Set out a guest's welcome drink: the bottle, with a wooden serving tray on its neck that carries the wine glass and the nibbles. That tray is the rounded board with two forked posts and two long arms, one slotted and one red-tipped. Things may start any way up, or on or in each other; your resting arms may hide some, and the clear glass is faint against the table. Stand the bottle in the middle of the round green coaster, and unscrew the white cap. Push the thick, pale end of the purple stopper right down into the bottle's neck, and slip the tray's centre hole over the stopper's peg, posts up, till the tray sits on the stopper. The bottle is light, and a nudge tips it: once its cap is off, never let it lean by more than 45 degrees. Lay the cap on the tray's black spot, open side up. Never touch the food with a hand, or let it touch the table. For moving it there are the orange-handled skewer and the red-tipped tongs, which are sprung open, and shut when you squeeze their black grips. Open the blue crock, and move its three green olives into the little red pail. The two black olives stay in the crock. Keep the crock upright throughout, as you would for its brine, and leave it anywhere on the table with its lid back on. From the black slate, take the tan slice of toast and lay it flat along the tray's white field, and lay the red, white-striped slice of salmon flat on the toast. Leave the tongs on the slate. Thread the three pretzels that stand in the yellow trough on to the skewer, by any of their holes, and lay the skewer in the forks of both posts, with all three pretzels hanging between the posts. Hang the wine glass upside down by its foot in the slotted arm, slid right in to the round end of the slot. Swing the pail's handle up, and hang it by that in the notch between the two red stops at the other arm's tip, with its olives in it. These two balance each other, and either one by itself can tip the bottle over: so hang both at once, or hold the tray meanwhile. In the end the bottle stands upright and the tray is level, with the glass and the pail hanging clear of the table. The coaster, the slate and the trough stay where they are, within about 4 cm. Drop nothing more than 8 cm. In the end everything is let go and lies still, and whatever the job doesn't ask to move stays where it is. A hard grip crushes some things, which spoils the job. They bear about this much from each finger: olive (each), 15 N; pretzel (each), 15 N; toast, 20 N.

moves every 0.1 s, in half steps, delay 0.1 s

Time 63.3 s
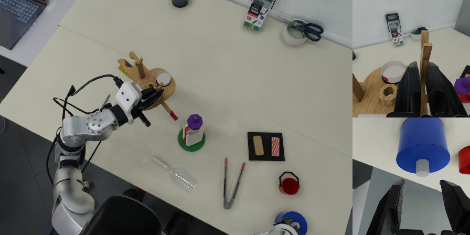C572 R582713238555582517469501595039e546648193 L492668321578517561561501421006e430690286

L520492503498502501496
L515496503
L511498504
L505498504
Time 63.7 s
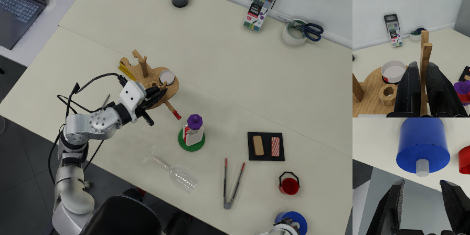C572 R582713238555582517469501595039e546648193 L494667321578518560561501421006e431688287

L505496504
L505496504
L505496504
L502498504
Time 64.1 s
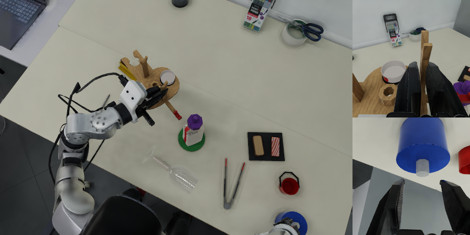C572 R582713238555582517469501595039e546648193 L495667321578518560561500420006e432688287

hold
hold
hold
L523500484
L547500465
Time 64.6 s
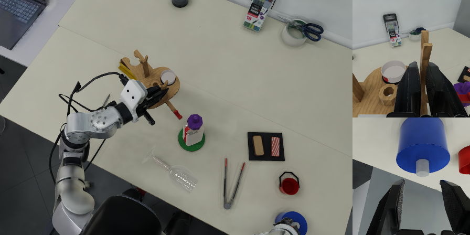C572 R582713238555582517469501595039e546648193 L495667321578518560561500421006e433688287

L544502464
L546506459
L551504459
L552500453
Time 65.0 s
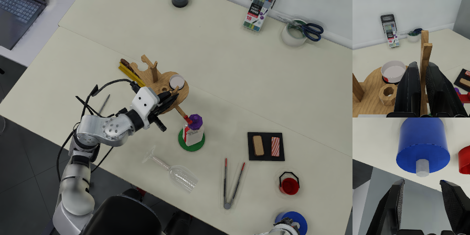C572 R582713238555582517469501595039e546648193 L503667316577517561562500422006e440689288

L552504456
L550504457
L552504456
L530504471
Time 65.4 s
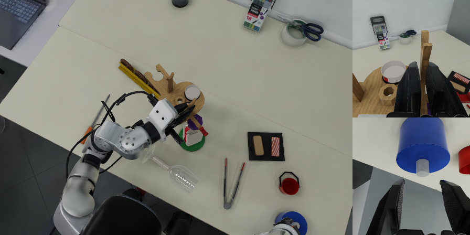C572 R582713238555582517469501595039e546648193 L512666309578517560561500421006e449689289

L525504478
L522502482
L527502477
L521502485
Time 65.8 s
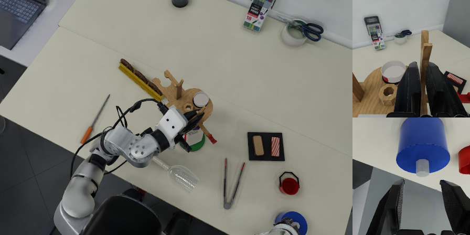C572 R582713238555582517469501595039e546648193 L517667305578517560560500420006e453688288

L516500487
L513500491
L512500489
L515500490
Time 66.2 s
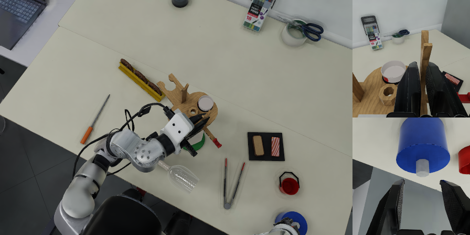C572 R582713238555582517469501595039e546648193 L520667302578518560560500420006e457688287

L513500491
L508498494
L503498496
hold
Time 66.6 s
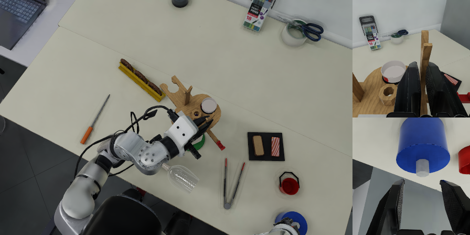C572 R582713238555582517469501595039e546648193 L522667301578518560561501421006e459688287

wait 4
L500506500
L500512500
L500514500
L500514500
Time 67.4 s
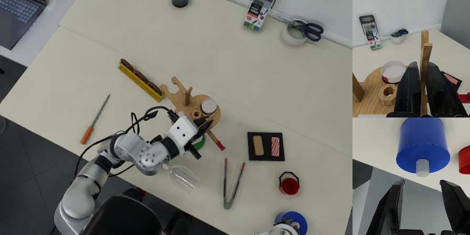C572 R582713238555582517469501595039e546648193 L522668301578518560561500421006e458689287

L500514500
L500514500
L500514500
L499514498
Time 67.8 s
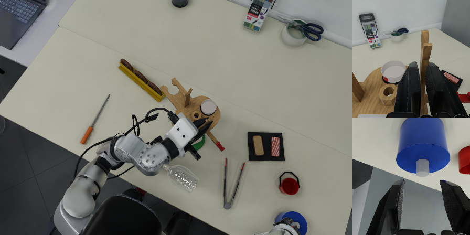C572 R582713238555582517469501595039e546648193 L522670301578518560561500421006e458691286

L499514498
L500514500
L500514500
L500516500
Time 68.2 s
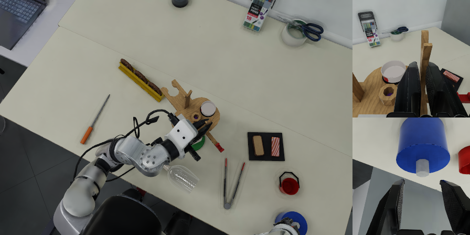C572 R582713238555582517469501595039e546648193 L522673301578518560561500421006e456693285

L500510500
L498510501
L498512501
L497512499
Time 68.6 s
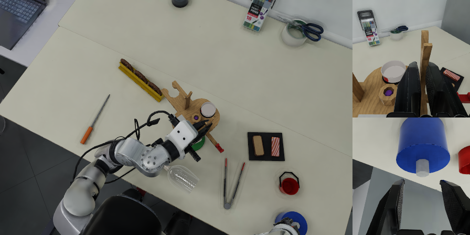C572 R582713238555582517469501595039e546648193 L522675301578518560561500421006e456694284

L497506499
hold
hold
hold
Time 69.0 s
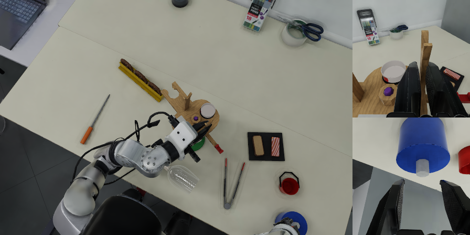C572 R582713238555582517469501595039e546648193 L522676301578518560561500421006e455695283

hold
hold
hold
R510514506 L501500502500500500516
R520530512503498501500 L500500500500500500516
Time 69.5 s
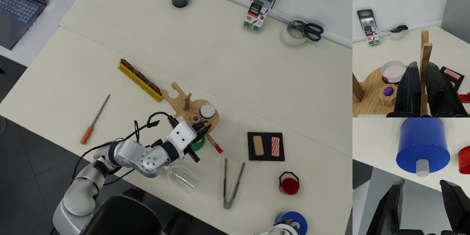C572 R582713238555582517469501595039e546648193 L522676301578517560561500421006e455695283

R529540512 L481496485500500500512
R533538508 L460494469
R528530506 L443494459504504503500
R522522504 L440498461508508507500
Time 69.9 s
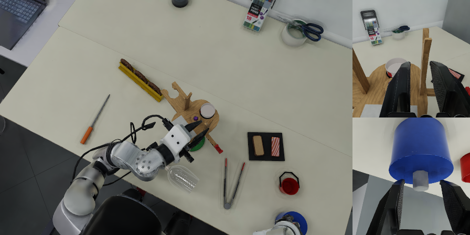C572 R585720240553583519468499595039e549652196 L519675299577517561562500421020e454696283

R514510502 L441508481518514513500
R508504503 L444516495525520519500
R503500501 L445522507531520522500
L446520514534520523500
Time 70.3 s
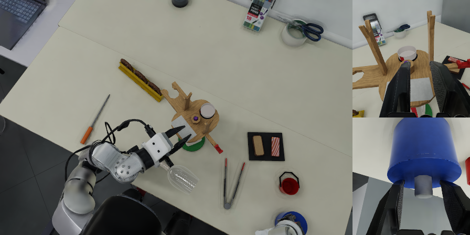C572 R588722240554582518469499595039e551654198 L507677296581517557555515418020e442696283

R503500501499498498460 L446520521534516523500e396492477
R503500501499498498460 L442520527535514525500e372470464
R501484502499500498474 L444518526535514525500
R500466500500500500482 L451512523536518522500
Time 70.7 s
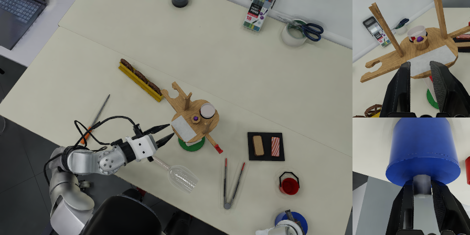C572 R588722240554582519468500595018e551654198 L498683299583521552543536417020e425695280

R500452500500500500482 L453510522538518521514
R499446503501500502482 L452512524539516523514
R494466505 L449516533538514526509
R496482505 L449518533536514527500e458456456
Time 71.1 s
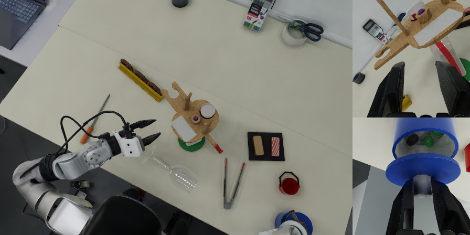C572 R589715240554582518467501595018e549651196 L487689302584526547525558422033e407687268

R497494504 L448522535533514530500e467458465
R499494503 L447524533532512531500
R499494503 L448526535530512532500
R500494504 L447532533529510535500
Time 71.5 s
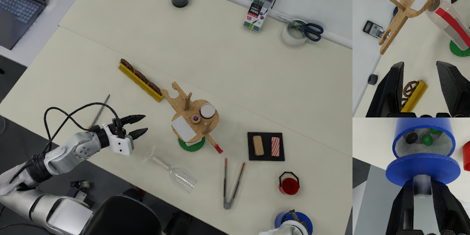C572 R588715240554582518467501594018e548651195 L479693307583533545509572431034e402681262

R500496504 L447534533528510537500
R501496502 L445536533526510538500
L444536531523510537500
L446538530523510537500
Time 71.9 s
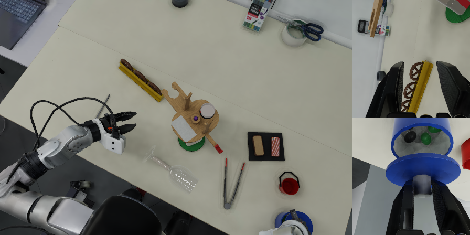C572 R588714240554582518467500595018e548651195 L470701312578544544485582445034e400678260

L447538527522512538500
L446538525520512539500
L446540521518512540500
L446538518518512540500
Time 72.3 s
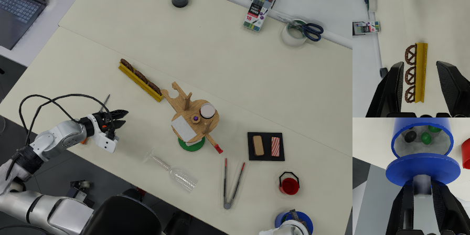C572 R588714240554582519467500595018e548651195 L462707316571555544462582458034e400674260

L448536517518512540500
L447534516517512538500
L448532513517514538500
L447532511515514539500
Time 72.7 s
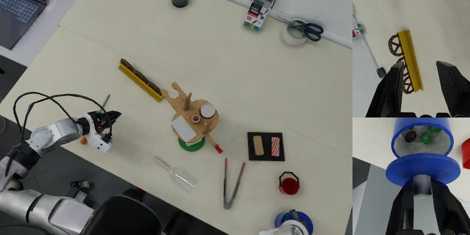C572 R588714240554582519467500595018e548651195 L454713317560566544440574471034e400671261

L450528507517516538500
L451528505516516537500
L450524503516518537500
L452518502516520537500
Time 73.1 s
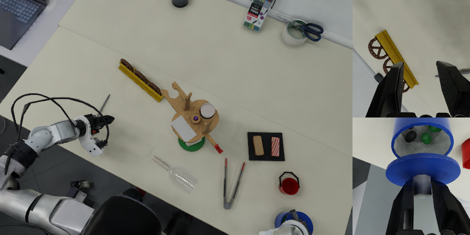C572 R588714240554582519467500595018e548651195 L446719317549575544422560485034e400669261

L452516498516520537500
L453514497518522536500
L456512493520522535500
L457510490519524533500
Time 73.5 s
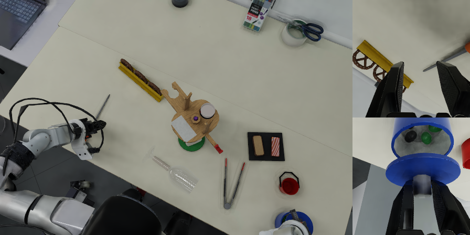C572 R588714240554582518467500595018e548651195 L438724315538581544409542500034e399667260

L458508488519524533500
L458506488519526533500
L461504484520526530500
L466502486518522527500
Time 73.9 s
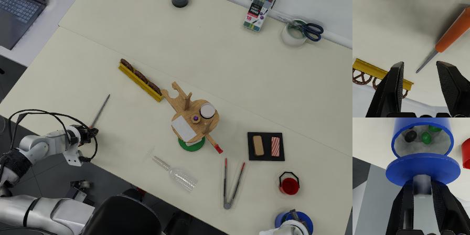C572 R588714240554582518467500595018e548651195 L431726311529584547404523518034e398667256

L472500489515518521500
L483496497509512513500
L483496497507508510500
L484498495507508510500
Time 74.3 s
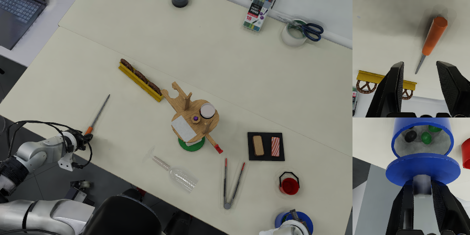C572 R588714240554582518467500595018e548651195 L427727309524583550405510529034e397667251

L483500493507508510500
L483500493507508510500
L483498493507508510500
L483500493507508510500
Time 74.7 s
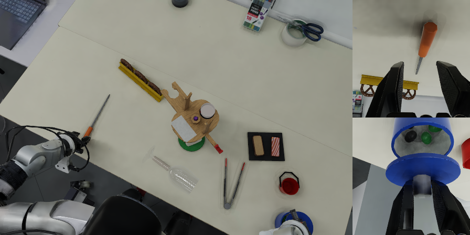C572 R588714240554582518467500595018e548651195 L426727307523583551406505534034e396666249

L487498497505504506500
L491498500
L492498502
L492498502
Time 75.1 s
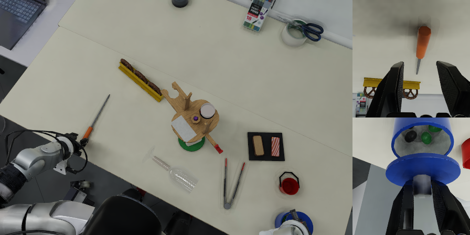C572 R588714240554582518467500595018e548651195 L424727306522582553407500538034e396666248

L492498502
L492498502
L494500501
L496500500
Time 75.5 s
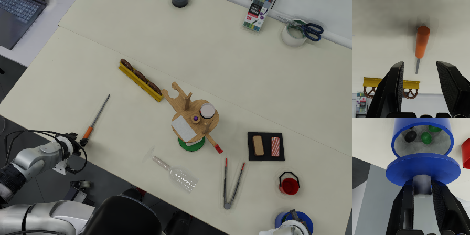C572 R588714240554582518467500595018e548651195 L424727306522582553407500538034e396666247

hold
hold
hold
hold
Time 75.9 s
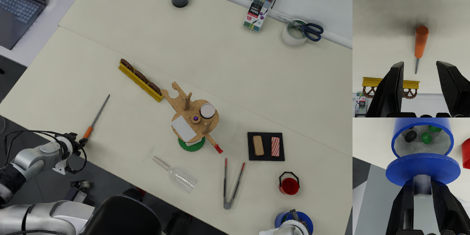C572 R588714240554582518467500595018e548651195 L424727306521582553407500538034e396666247

R480496513501490497490
R456492524500480496490
R438492541498468492490
R431492551496464488490
R448494540497472490490
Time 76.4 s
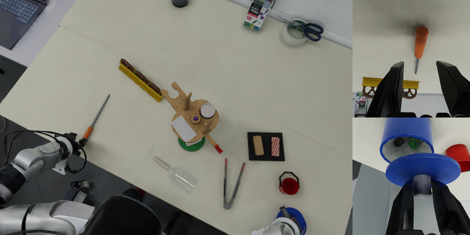C572 R581713244553581524457501590018e548650195 L424727306521582553407500538034e396666247

R455510548496468493490
R458524555495464494490
R465548560496460500490
R477558548497462504490
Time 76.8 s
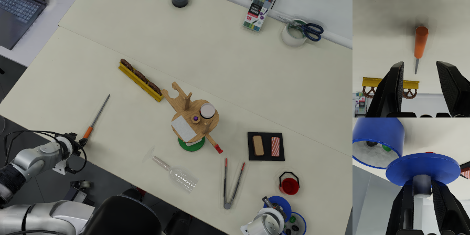C572 R574714252551580531443504582018e550652197 L424727306521582553407500537034e396666247

R493550530500472504490
R497548520501478506490
R497544515503482505490
R495544512503484505490
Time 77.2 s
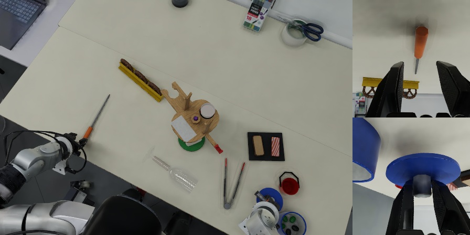C572 R571723259542582540429502570018e553658202 L424727306521582553407500537034e396666247

R496536506502490504490
R498530505501494502490
R497526504
R496522502
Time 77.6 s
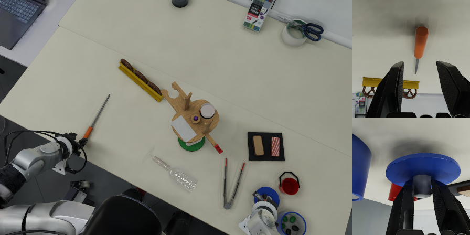C572 R571729260538582543426499567018e554661204 L424727306521582553407500537034e396666247

R496520500
R494514501
R494516501
R494518501
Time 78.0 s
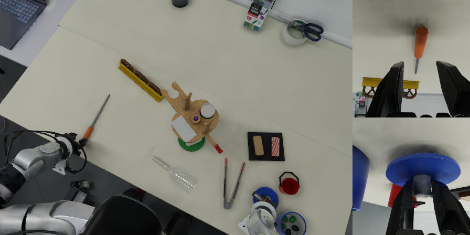C572 R571732260538582543426499567018e555663205 L424727306521582553407500537034e396666247

R494516501
R496510502
R494504501
R494504501
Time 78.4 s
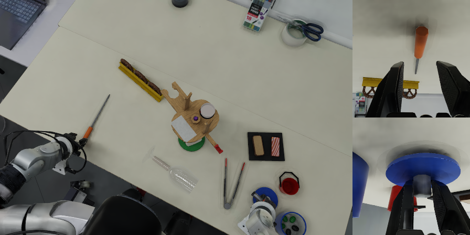C572 R572733260538582543426499567018e555664206 L424727306521582553407500537034e396666247

R493504499
R494504501500496500518
R494504501500498500518
R494502501500498500515
R496502500
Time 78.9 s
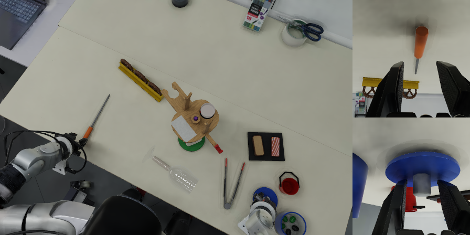C572 R571734260538582543425499566034e555664206 L424727306521582553407500537034e396666247

hold
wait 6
R491482491
R482464482
R469450480499496503500
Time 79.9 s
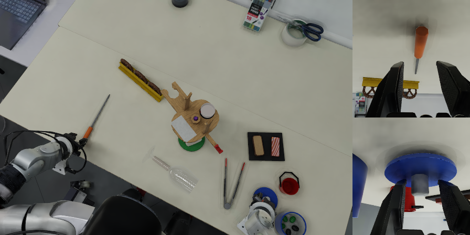C572 R570733259538582543425500566035e555663205 L424727306521582553407500537034e396666247

R460446487500492504500
R445468503496482506523
R436488515494472505523
R432502525492464506513
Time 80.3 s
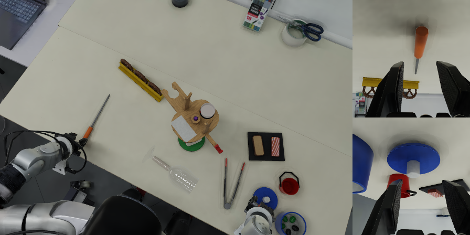C572 R566725256536583544422501562044e552657200 L424727306521582553407500537034e396666247

R433502527493462504500
R438502525493464504500
R446502521493468504500
R457500517494474501500
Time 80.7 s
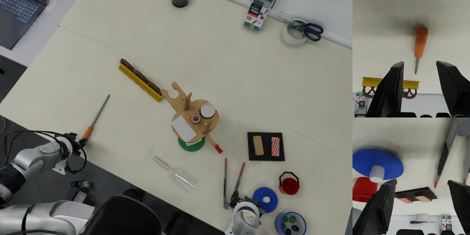C572 R553726261521586546410499543057e554659203 L424727306521582553407500537034e396666247

R472498512496484502500
R479498511498486501500
R479498511498488501500
R477498512498488501500
